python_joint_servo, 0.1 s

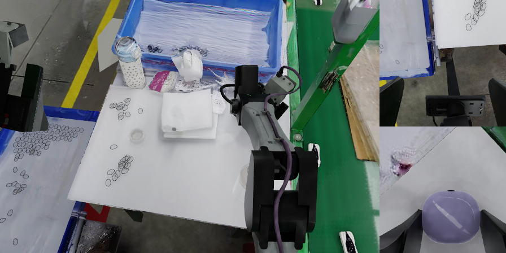R joints 12 141 110 -27 35 41, 570 -184 19, 56 -47 -68, -63 -77 2, 57. L joints 12 85 110 -88 6 10, 269 274 319, 47 -1 -88, 0 -100 1, 87. Camera 91 -73 728, 49 12 -87, 23 -97 0
right.servo_j([0.216, 2.461, 1.925, -0.466, 0.619, 0.710])
right.gripper.move(0.057)
left.servo_j([0.210, 1.484, 1.924, -1.537, 0.108, 0.178])
left.gripper.move(0.087)

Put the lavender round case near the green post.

right.servo_j([0.196, 2.478, 1.944, -0.469, 0.630, 0.723])
right.gripper.move(0.015)
